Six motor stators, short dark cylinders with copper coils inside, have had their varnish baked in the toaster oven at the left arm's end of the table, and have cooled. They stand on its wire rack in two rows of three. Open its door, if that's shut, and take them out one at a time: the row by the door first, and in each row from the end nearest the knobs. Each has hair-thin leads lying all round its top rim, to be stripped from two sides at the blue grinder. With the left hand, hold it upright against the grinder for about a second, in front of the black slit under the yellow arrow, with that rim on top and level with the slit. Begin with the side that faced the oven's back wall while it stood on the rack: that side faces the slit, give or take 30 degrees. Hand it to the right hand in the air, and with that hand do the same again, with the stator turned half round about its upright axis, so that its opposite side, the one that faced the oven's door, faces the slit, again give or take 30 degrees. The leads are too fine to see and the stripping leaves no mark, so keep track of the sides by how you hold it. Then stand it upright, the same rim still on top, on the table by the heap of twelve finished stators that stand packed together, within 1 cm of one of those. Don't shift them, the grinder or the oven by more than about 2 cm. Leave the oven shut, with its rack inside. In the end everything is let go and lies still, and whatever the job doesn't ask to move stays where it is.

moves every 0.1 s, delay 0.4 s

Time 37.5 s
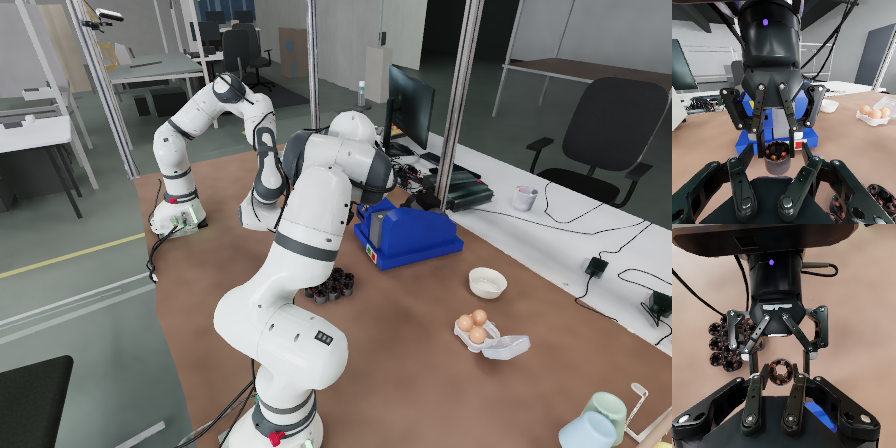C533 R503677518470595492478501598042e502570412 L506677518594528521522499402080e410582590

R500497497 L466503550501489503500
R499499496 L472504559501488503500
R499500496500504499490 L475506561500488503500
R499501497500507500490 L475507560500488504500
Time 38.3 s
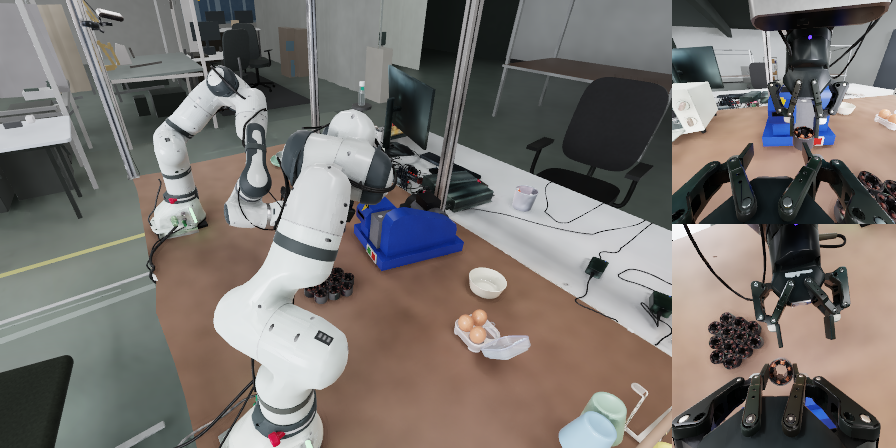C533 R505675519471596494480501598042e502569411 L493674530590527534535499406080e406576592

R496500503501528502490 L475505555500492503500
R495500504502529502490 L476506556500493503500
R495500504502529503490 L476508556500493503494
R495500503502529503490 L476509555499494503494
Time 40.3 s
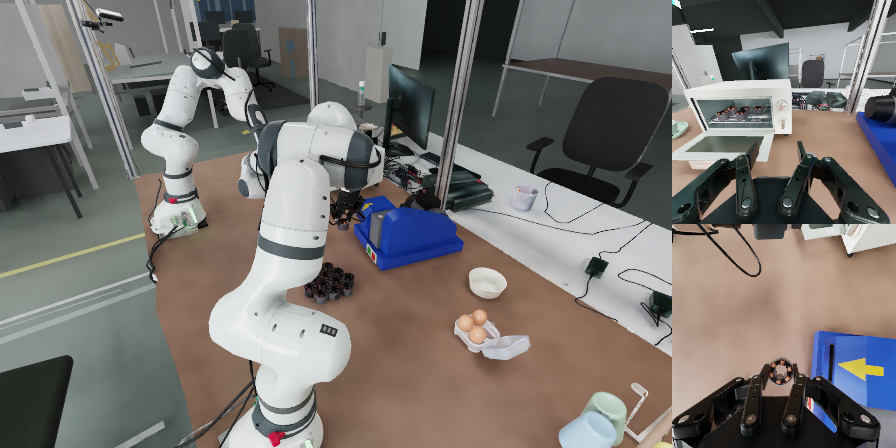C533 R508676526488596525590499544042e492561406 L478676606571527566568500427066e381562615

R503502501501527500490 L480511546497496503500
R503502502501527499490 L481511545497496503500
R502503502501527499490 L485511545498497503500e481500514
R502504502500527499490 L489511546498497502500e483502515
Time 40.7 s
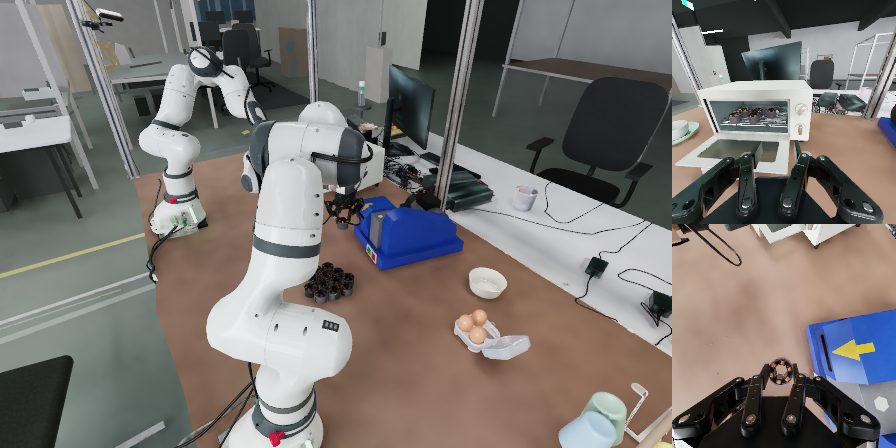C533 R508676528495596528599500516042e488560406 L475675621567526570572500431056e376561620

R502504503501527500490 L496514546497498502500
R503505504501527500490 L501517546497498503500
R504506505500527500490 L509520544496499503500
R504508506500527499490 L514523542496500503500
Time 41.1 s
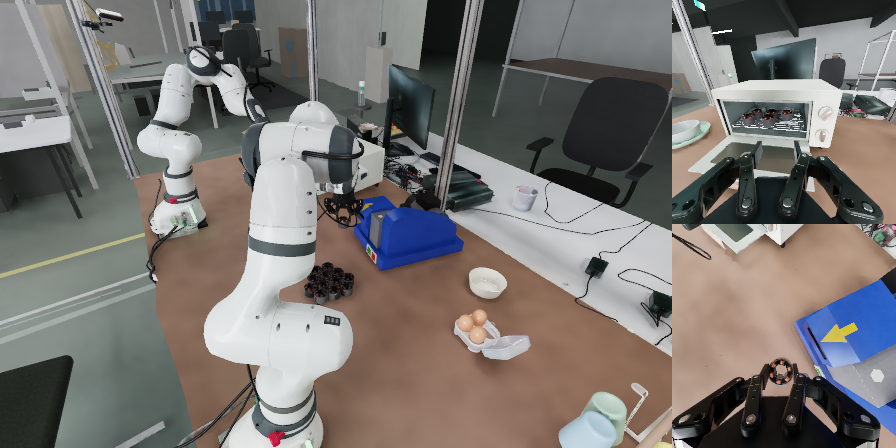C533 R509676529504596528599500488042e484560407 L472676635563526573576500435056e371561624

R504509507499527499490 L520527538496501504500
R504510509499527499490 L523531535496501504500
R503510509499519499490 L518531523496501505500
R504510510499519499490 L517532518496502505500
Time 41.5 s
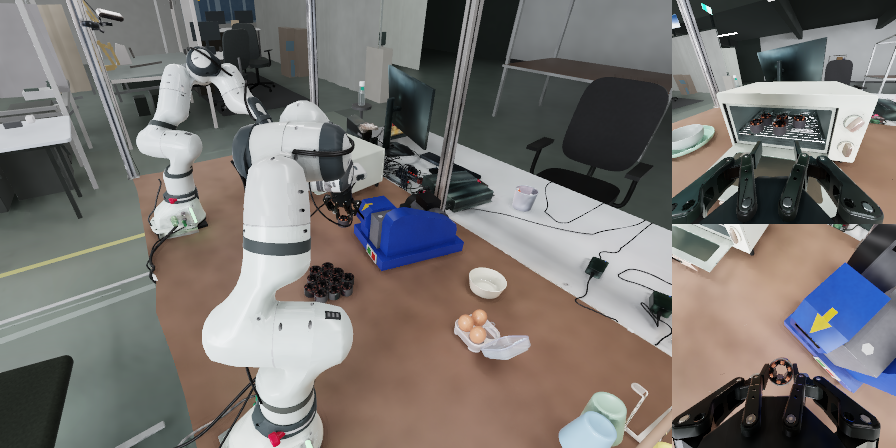C533 R509675529511596527592501460042e480560408 L473676649561525575577500437056e368562627

R505511510499520499490 L517531514496502505500e512521515
R505510509499516498490 L513527509497502504500e512515508
R505510510499518498490 L509522503497502504500
R504510509499521498490 L505519498497502504500
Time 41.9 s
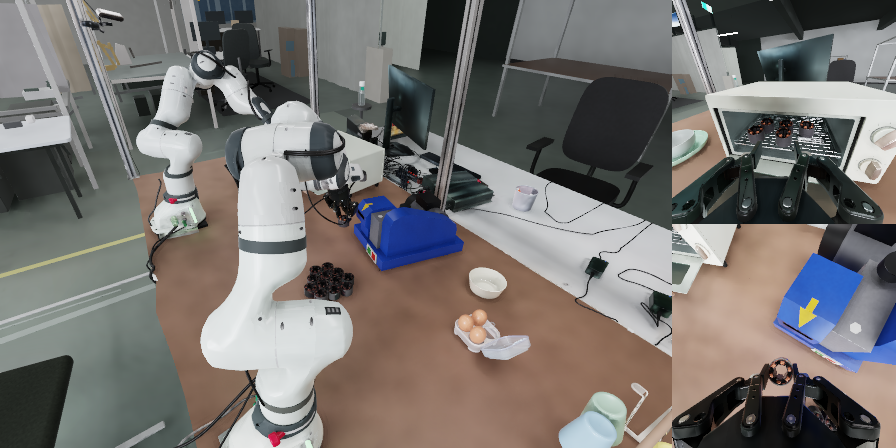C533 R509675529517596523579501439042e477562409 L479679661561525575578499437056e369566632

R510510511499521498490 L501518495497502504500
R514511512499518498490 L498518496497502504500
R516511513499514498490 L497518497497502504500
R513512511499510498490 L498515498498501503500e505502499
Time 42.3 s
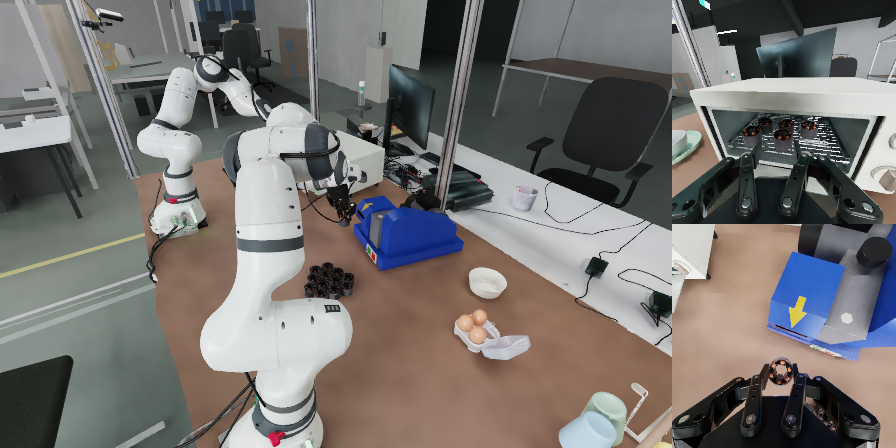C533 R510675530521596520566501425042e475564411 L483681665561526575577499437056e371570634

R511511510499507498490 L500510499e506501498
R509511509499505499490 L502505499
R509511509499505499490 L502501498
R510511508499505500490
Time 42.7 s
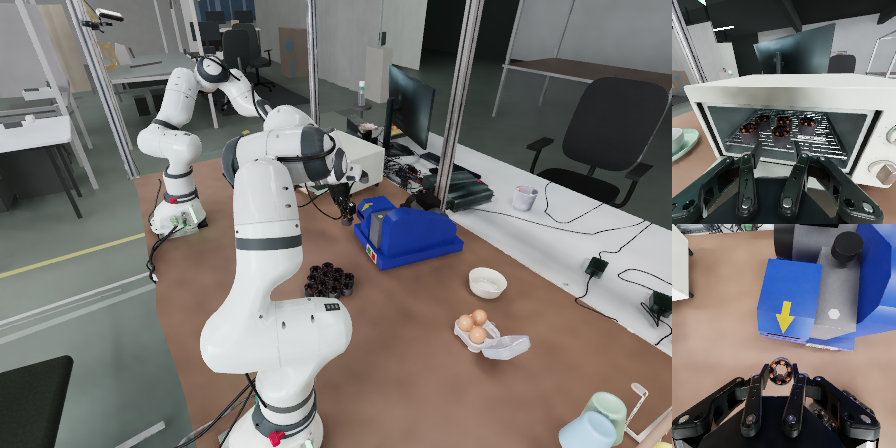C533 R513675532524596516551501414042e473566414 L482684664562528573577499436056e372570634

R511511508499505500490
R508512508499503500490 L498499502
R505512507 L498499502
R503512506 L498499501
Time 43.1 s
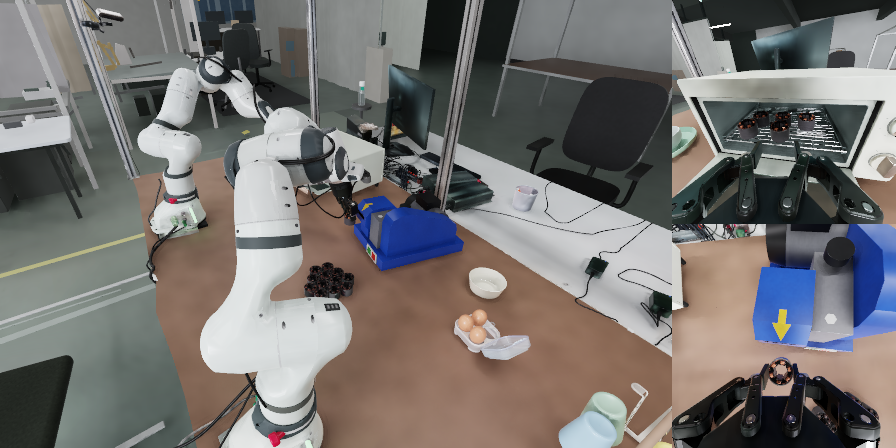C533 R516675533526595514546501411042e473568415 L483686663562529573576501435056e373570634

R502512505 L498499501
R501512504
R501512504
R501511504
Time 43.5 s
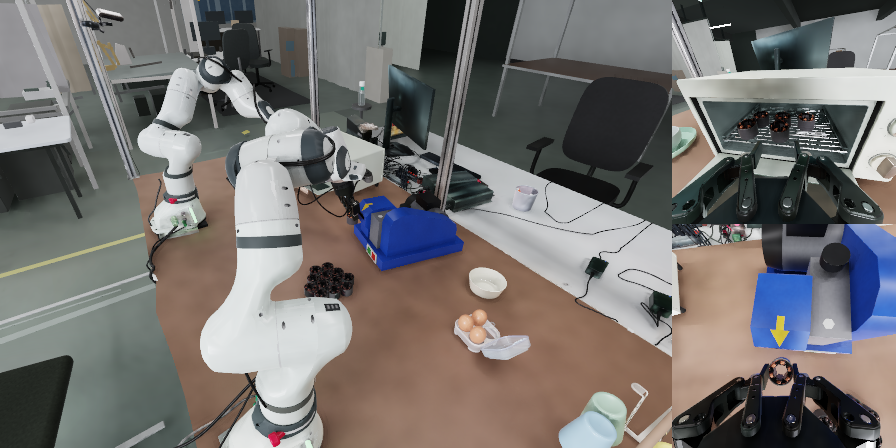C533 R518675534527595514544500410042e474569416 L483686664562529573576501435056e373570634

R500508504
R499504503
R498501502
R497498500
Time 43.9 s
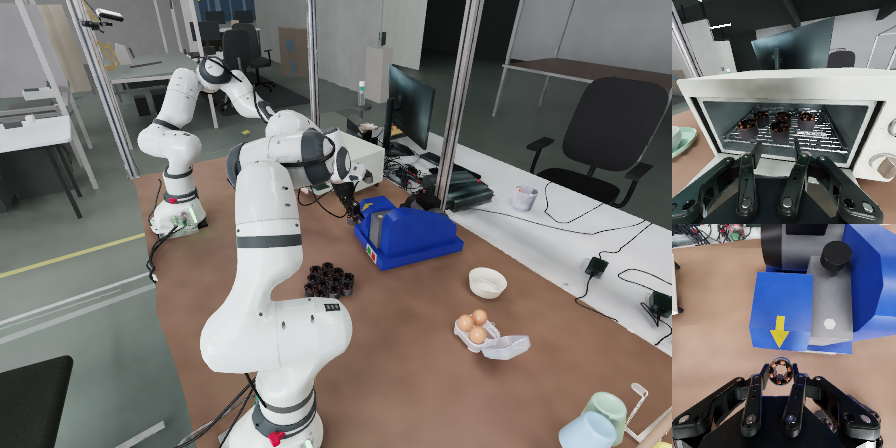C533 R518677534528595513544499410042e474570417 L483686664562529573576501435056e373570634

R497498499
R498498498
R499499498
R499499497
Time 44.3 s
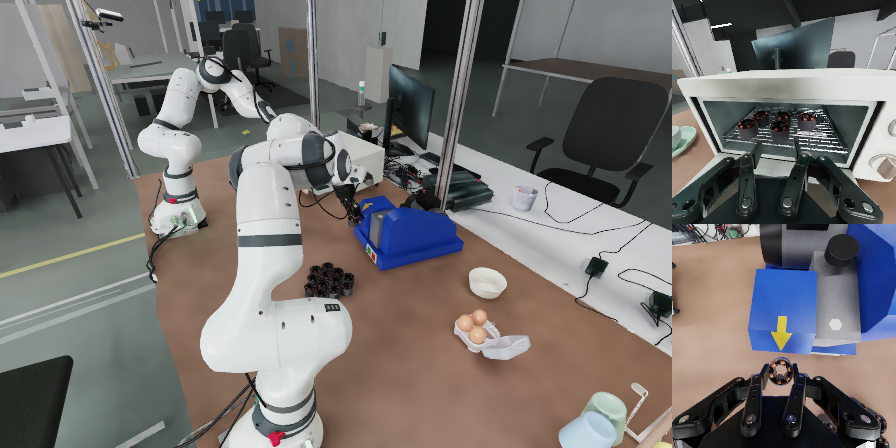C533 R519679535528595512543499410042e474572419 L483686664562529573576500435056e373570634

R499498497
R499498497
R499498498
R499498498
R499499498
R500499498
R500500498
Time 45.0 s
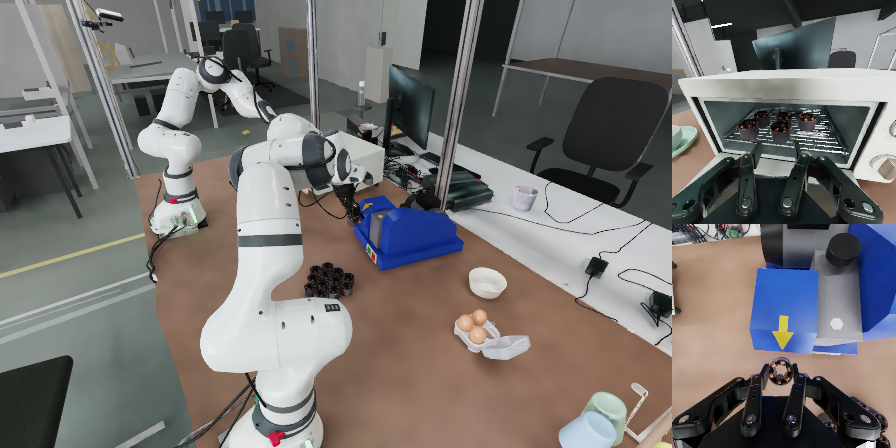C533 R518679536527595513543500410042e474572419 L483686664562529573576500435056e373570633

R500500498
R500501498
hold
hold
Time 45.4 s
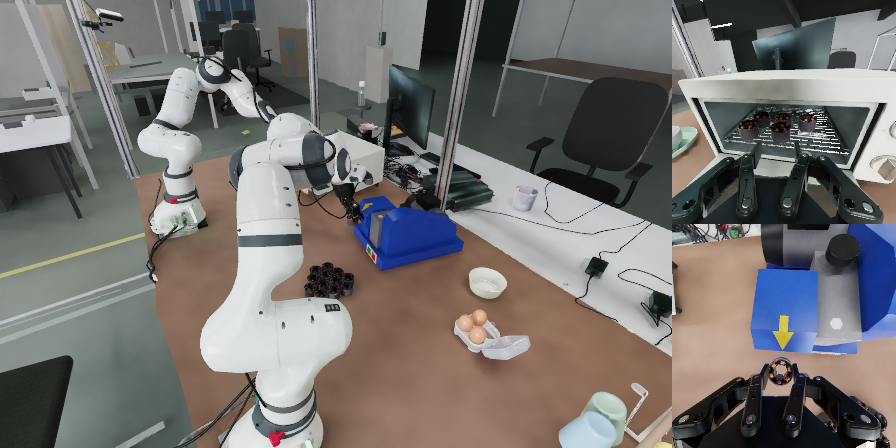C533 R518678536527595513543500410042e474572419 L483686664562529573576500435056e373570633

hold
hold
hold
hold
hold
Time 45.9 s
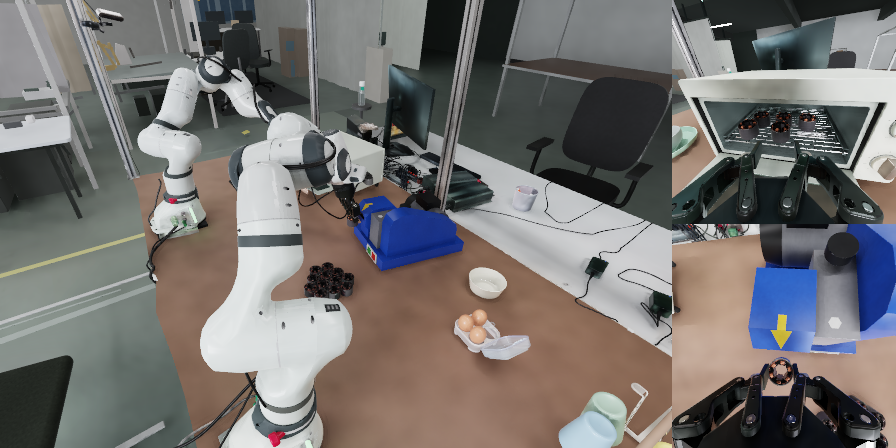C533 R518678535527596512543499410042e474572418 L483686664562529573576500435056e373570633

R503499502
R506499503
R509499504
R510498506
R508498507
R508498509
R508499509
R507500509
R505501508
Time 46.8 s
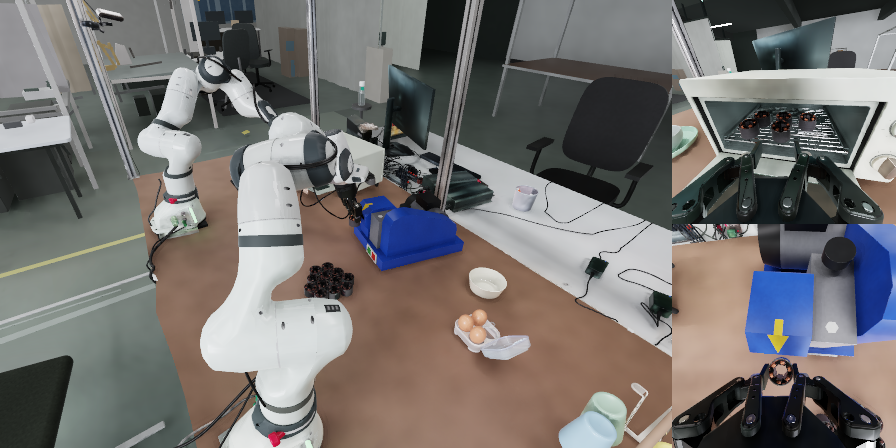C533 R520678535527596512543499410042e475572418 L482686664562529573576500435056e373570633

R505501508
R505501508
R505501508
R505501508
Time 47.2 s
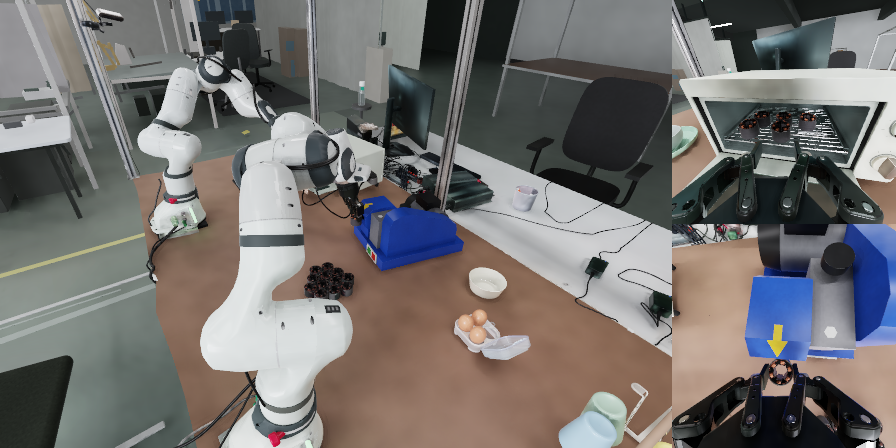C533 R522677535526596513544500410042e476572418 L482686664562529573576500435056e373570633

R505501508
R505501508
R505501508
R505501507
R506501507
R506501506
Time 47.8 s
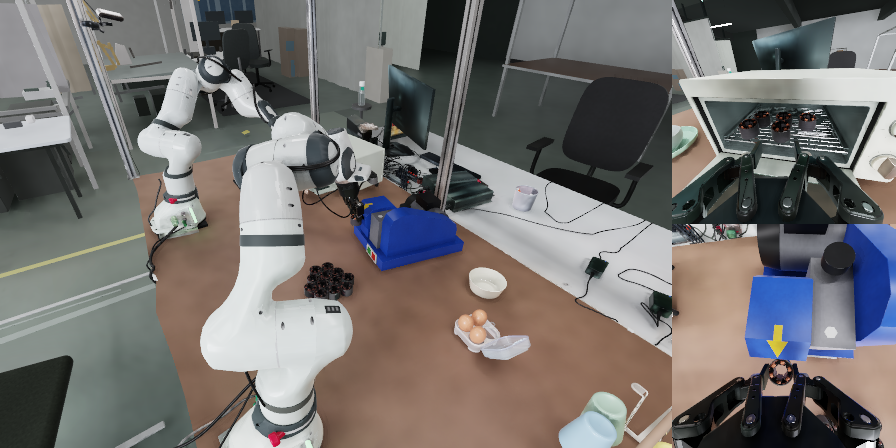C533 R522677535526596512543499410042e476572419 L482686664562529573576500435056e373570633

R506501506
R506501506
R506501506
R498501498
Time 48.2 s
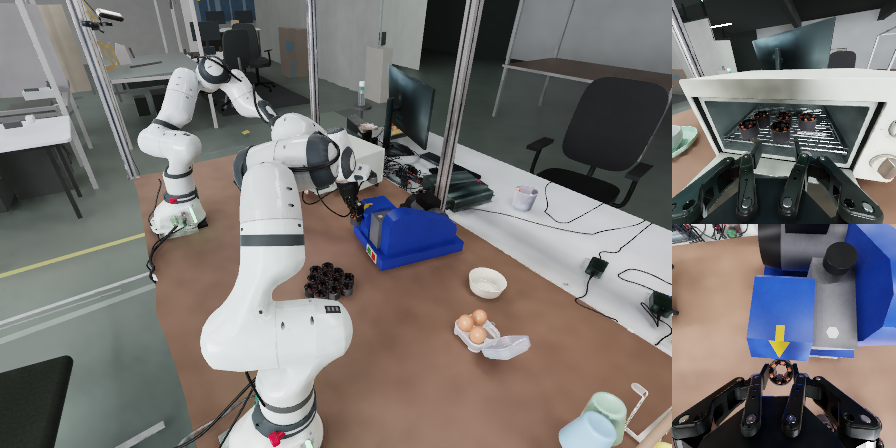C533 R521677536526596511543499410042e476573419 L483686664562529573576500435056e373570633

R491501490
R481501479
R472502468501498499490
R465501455500496499490
R464499446500494499490
R466498440500492498490
R468499436500490498490
R469500434499489499490
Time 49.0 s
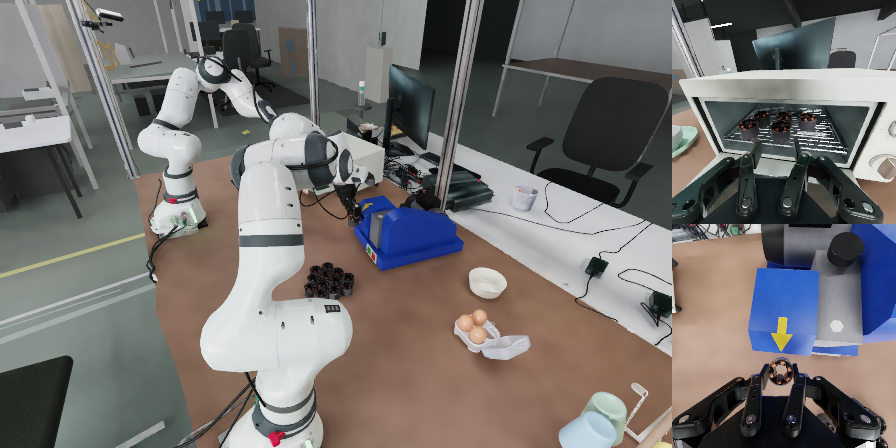C533 R518679535525596513545500411042e475571418 L483686664562529573576500435056e373570633

R469501434499488499490 Le503497496
R469501436499487499490 Le503497495
R468500437500486500490
R467500438500486500490 L505502505
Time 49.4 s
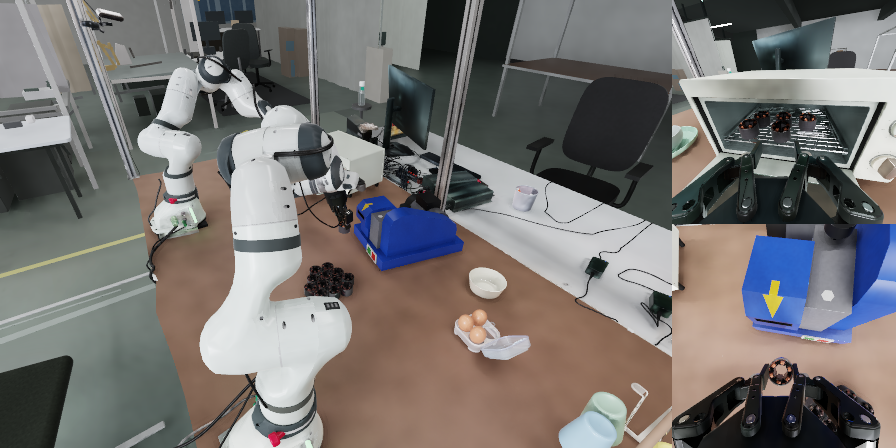C533 R509680524525596516553500415042e472563410 L482686664562529573576500435056e373570633

R467500438500485500490 L510503510
R466500438500485500490 L515504514
R465501438500485500490 L520504517
R465501438500485501490 L523506516
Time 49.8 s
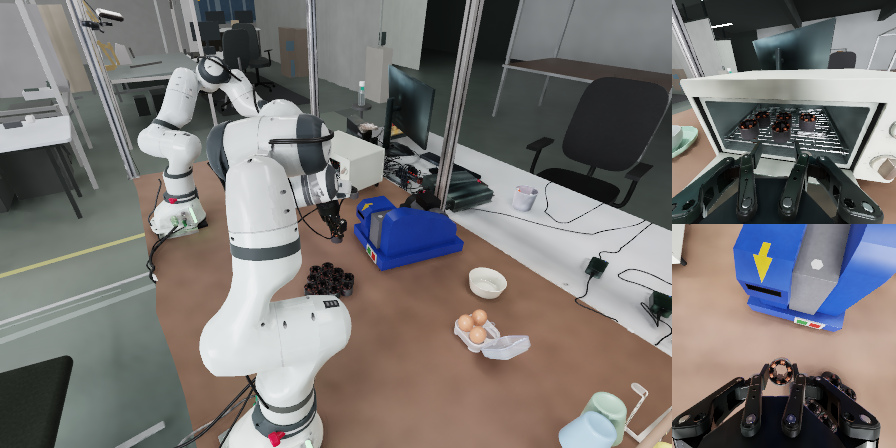C533 R502681511523596518562499422042e472555401 L482686664562529573576500436056e373570633

R465500438501485501490 L524509515
R465500439501485501490 L524511513498503501500
R464500439501486501490 L524514512498503502500e513515506
R463500439501486502490 L523516511499503502500e514516506
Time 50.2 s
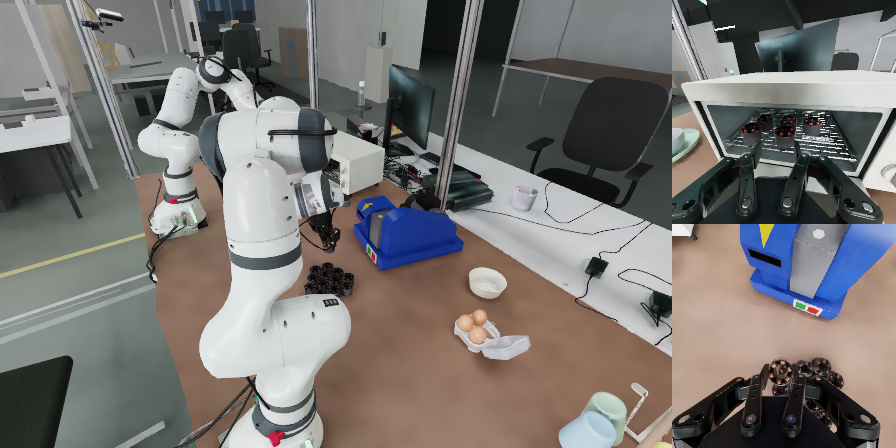C533 R495683498522596520572498430042e473550392 L483685668561528574577500437056e373570633

R462500439501487502490 L523517511499503502500
R461500439501487503490 L520518507499503501500
R461499439501487503490 L517520504499503501500
R460499440501487503490 L514522504499502501500
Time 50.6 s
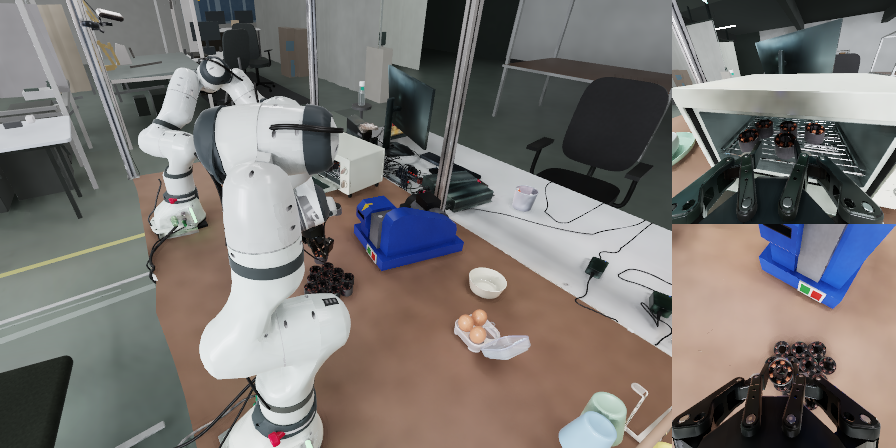C533 R489684487520595522580497440042e475546384 L486684671561528574578499437056e374570633

R460500440501487503490 L513522503
R464508446502489503490 L512520504e512515505
R470517453502491503490 L512517503e511513504
R480525465502494502490 L511515503
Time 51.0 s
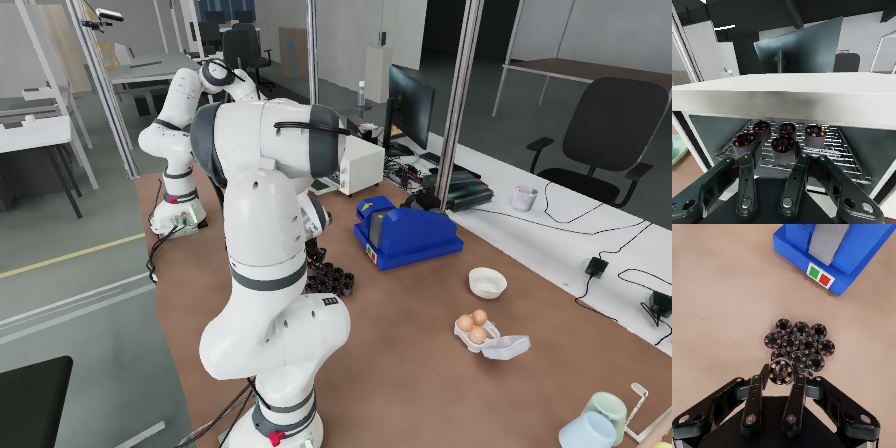C533 R481686473516596524588497453042e477543375 L489685673561528574577500437056e376572633

R488528476501497502490 L511513502
R491529485 L511512502
R493528490 L510512501
R493525494 L508510500
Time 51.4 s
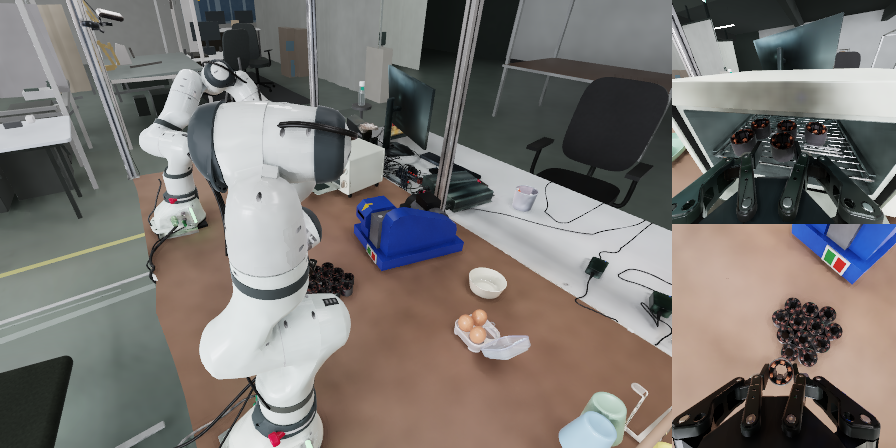C533 R473689462513595527593498464042e479542370 L489687674561528574577500437056e377573633

R492520496 L505507500
R492515496 L502502499
R500500500500500500490 L500500500
R500500500 L500500500
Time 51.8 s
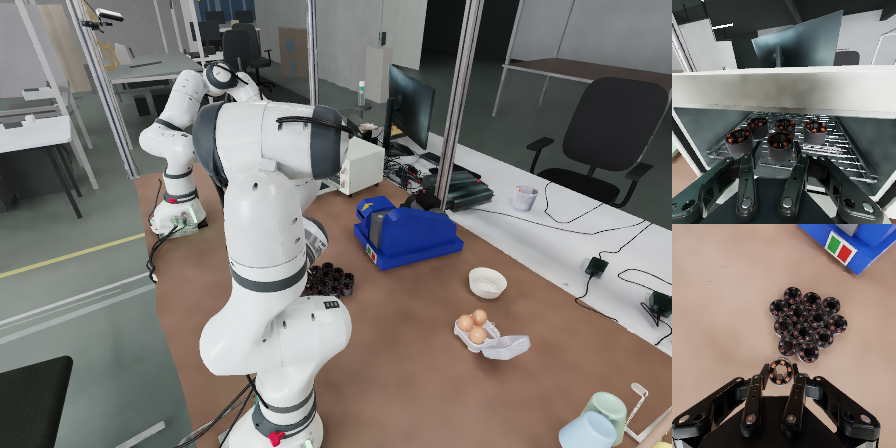C533 R474694459513595528594498465042e478543375 L491688674561529574577500436056e379574634

R499502497
R498503494
R498503493
R498504493
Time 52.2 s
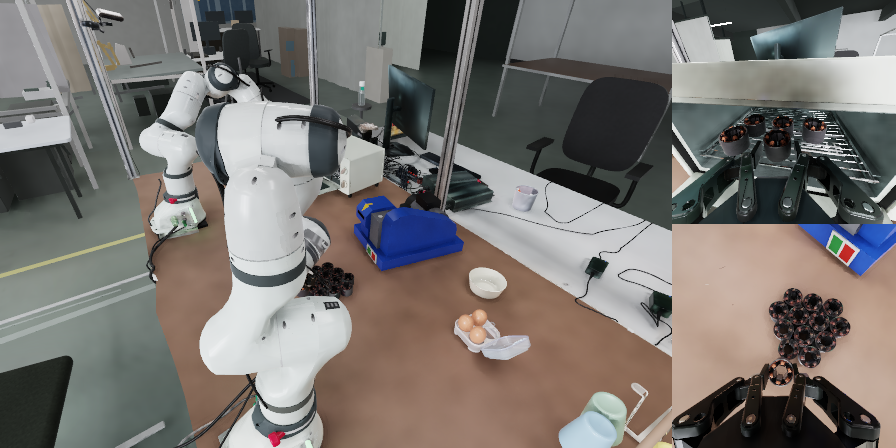C533 R475696462513595528594498465042e478544379 L492690674562529573576499435056e379576635

R498504493
R497501492
R496499491499500502490
R494497489
R492495487
R490495485
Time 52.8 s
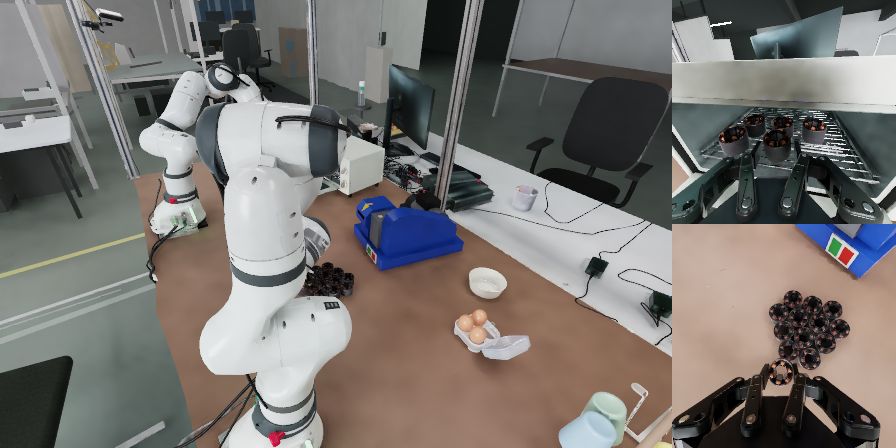C533 R475696462513595529594498465042e478544379 L492690675562529573576499435056e379577635

R488495483499499502490
R487495482
R486494480
R486494479
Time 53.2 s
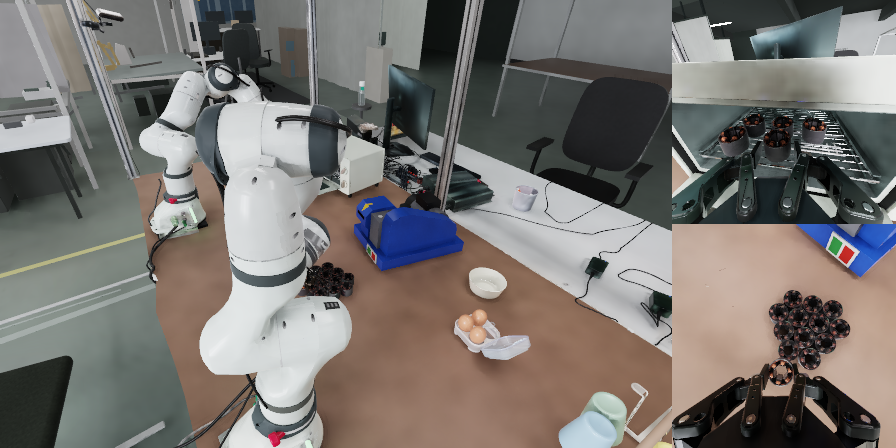C533 R475696463512595528594498465042e478544379 L492690675562529573576499435056e379577635

R487493479499499502490
R488492481
R490491483
R491491484
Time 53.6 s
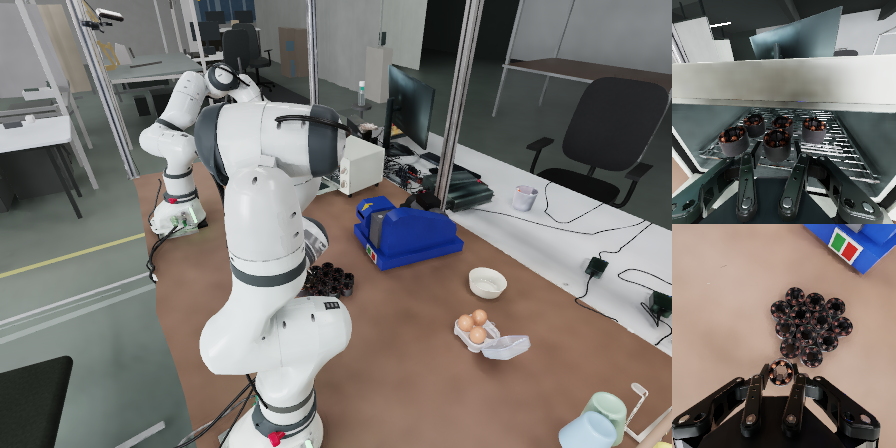C533 R474697462512596527594498465042e477544379 L492690675562529573576500435056e379577635

R491491484
R491491484
R492491486
R494491492
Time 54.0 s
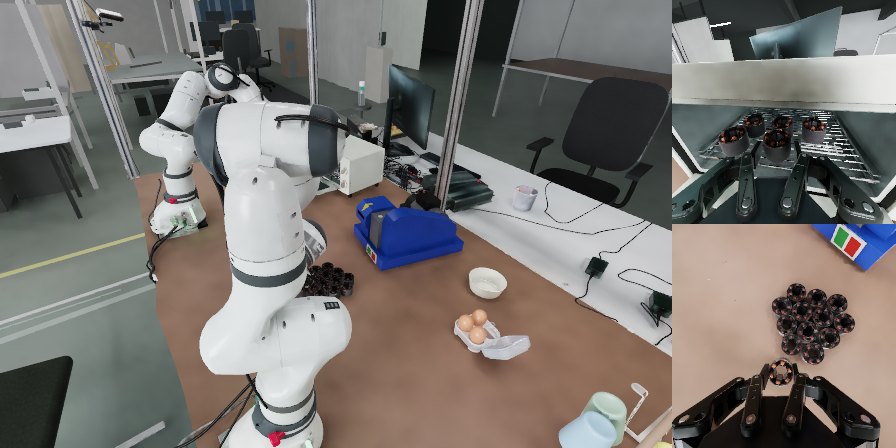C533 R473697461511596526594499466042e477544379 L492690675562529573576500435056e379577635

R496492498
R497495501
R499498503
R500501503
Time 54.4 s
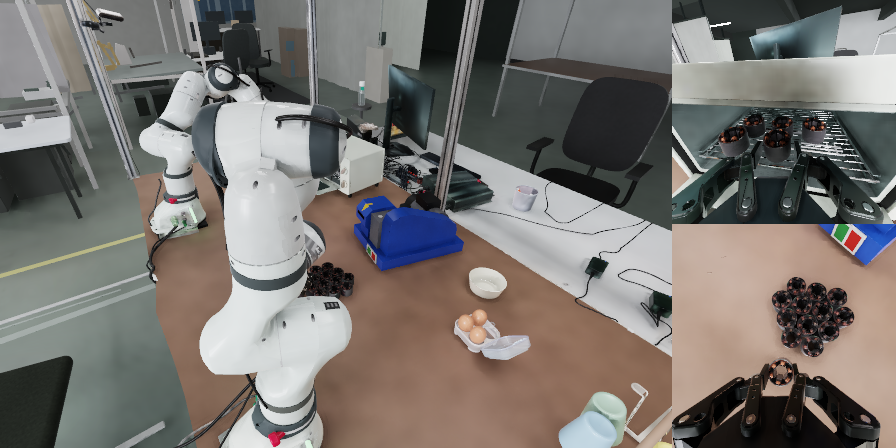C533 R471696457510596525594499466042e478543376 L492690675562529573576500435056e379577635

R500503503
R501503503
R501503503
R501503503
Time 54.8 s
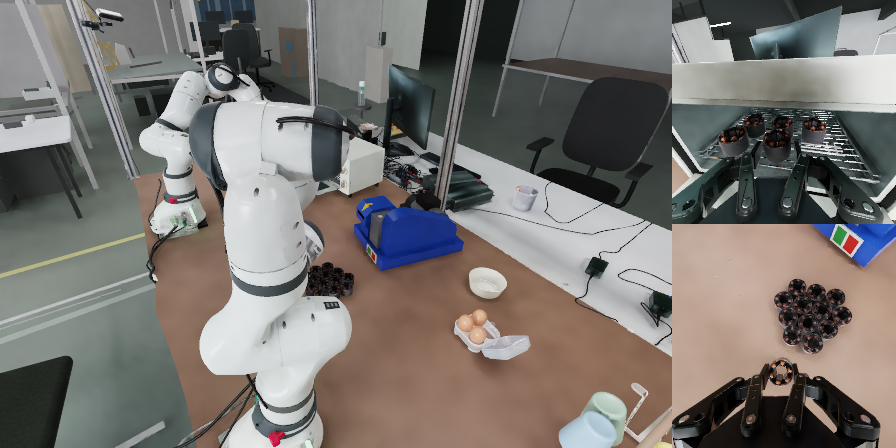C533 R470694456510596527594500466042e478542372 L492690675562529573576500435056e379577635

R501503503
R501503503
R501503503
R501503502
R500503502
R500502501
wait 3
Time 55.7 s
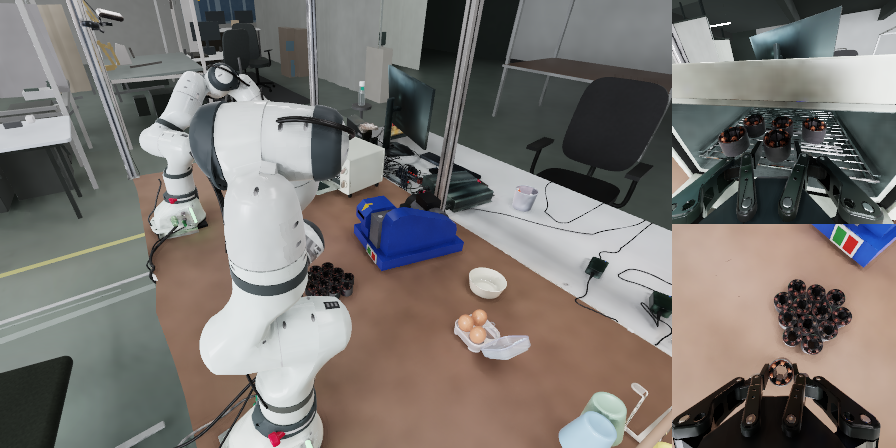C533 R471694456510596527594500466042e478542373 L492690674562529573576500435056e379577635

hold
hold
R499503503
R499506506501501501490
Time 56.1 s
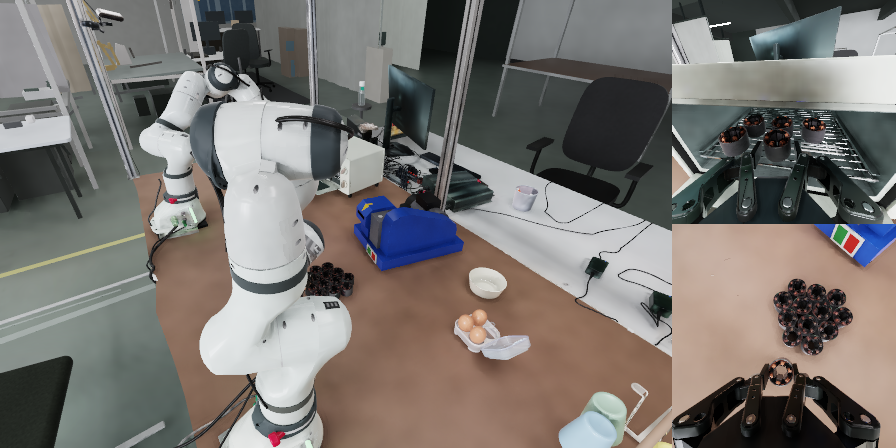C533 R471695457510596526594499466042e478543374 L492690674562529573576500435056e379576635

R500510509
R501514511
R501512509
R502513507
R502511506
R503510505
R503510505
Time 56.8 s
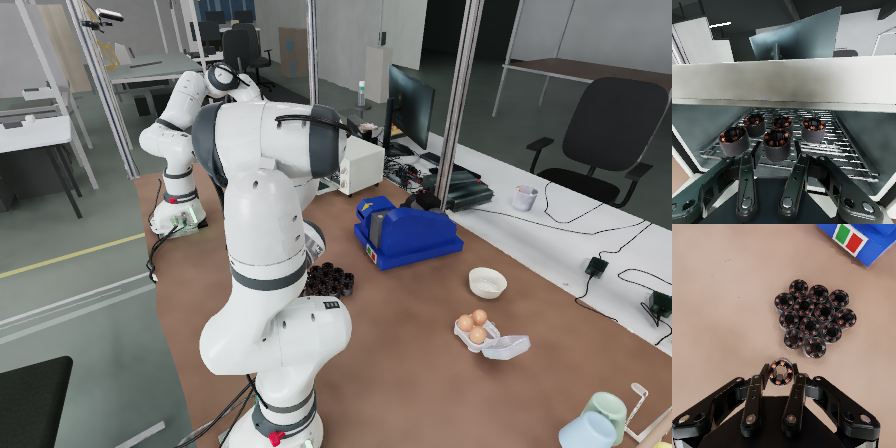C533 R471696459509596527594500466042e477544377 L492690674562529573576500435056e379576635

R504510504
R503510504
R502508503
R500506502
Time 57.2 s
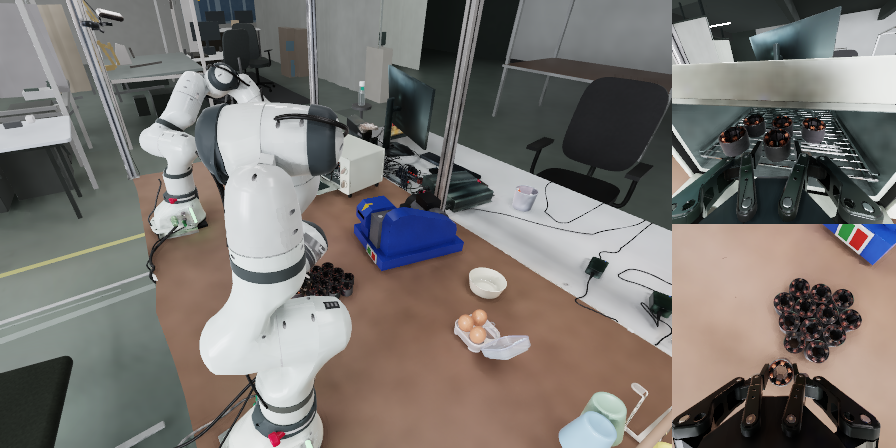C533 R471699460510596526594500466042e476545382 L492690674562529573576500435056e379576635

R499503501
R498502500
R498501499
R498501499
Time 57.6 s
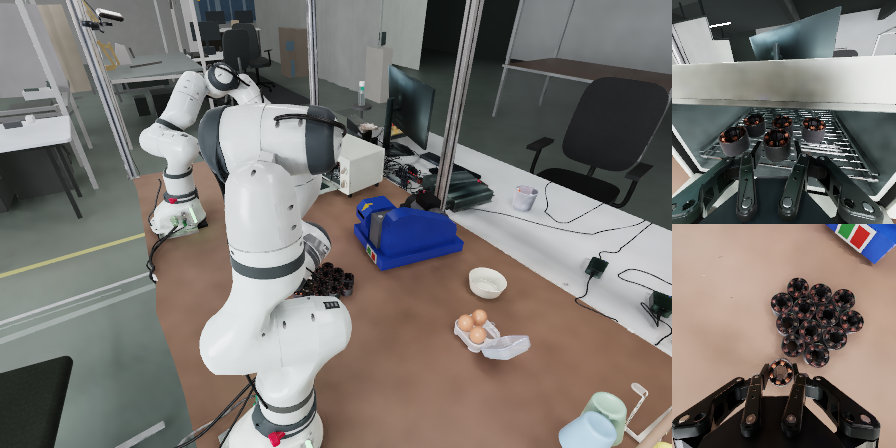C533 R473702461510596526594500466042e476546385 L492690674562529573576500435056e379576635

hold
hold
hold
hold
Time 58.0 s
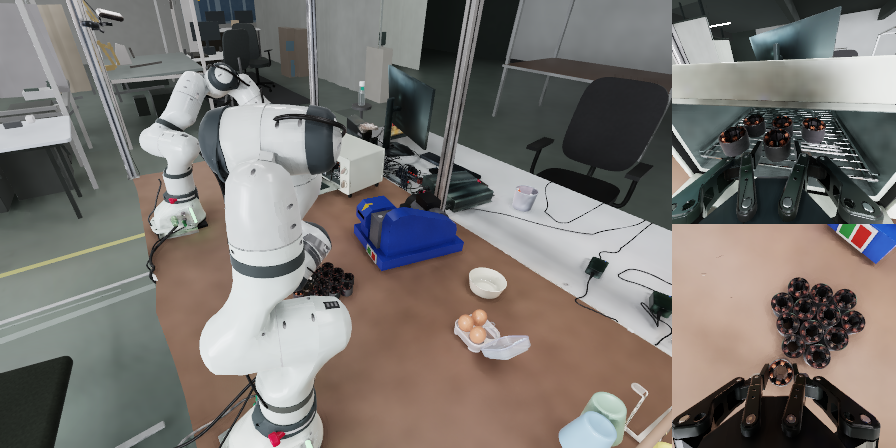C533 R472702462510596527594500466042e476547386 L492690674562529573576500435056e379576635

hold
hold
hold
hold
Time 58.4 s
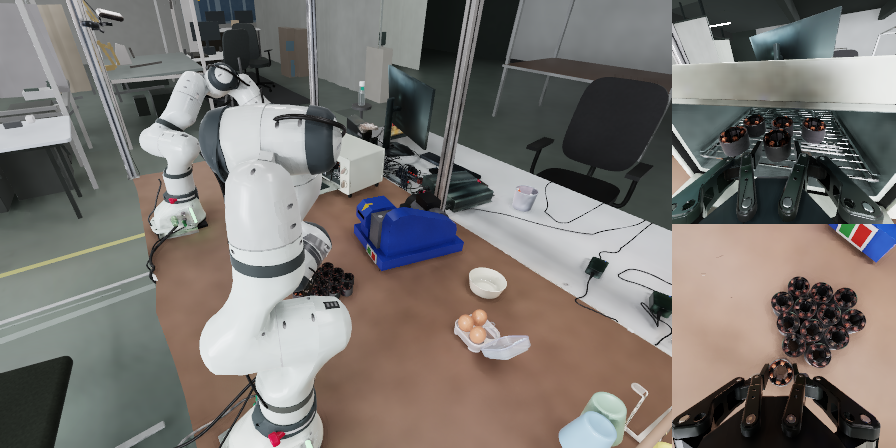C533 R472702461510596527594500465042e476547386 L492690674562529573576500435056e379576635

R502500502 L500500500500499499460
R504501505 L500500500500499499460
R506503507 L500500500500500499460
R507505507 L500501500500500499460
R506507505 L500501500500500499460
R505509503 L500500500500500499460
